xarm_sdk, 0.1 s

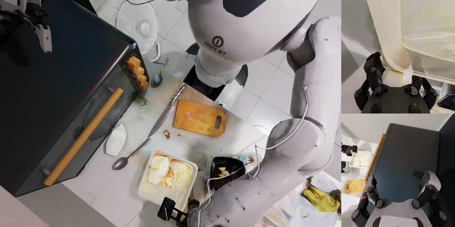R 456 -347 433, 80 20 -56, 26 -97 2, 120. L 635 260 30, 25 -2 -97, -95 -17 -25, 79. Camera 448 53 771, -15 -10 -98, -56 83 0
right.set_servo_cartesian([455.6, -346.6, 433.5, 177.7, -55.6, 16.9])
right.set_gripper_position(850)
left.set_servo_cartesian([635.1, 259.5, 30.0, -165.7, -3.8, -80.9])
left.set_gripper_position(561)

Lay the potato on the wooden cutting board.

left.set_servo_cartesian([636.8, 258.8, 23.4, -165.9, -3.6, -81.1])
left.set_gripper_position(564)
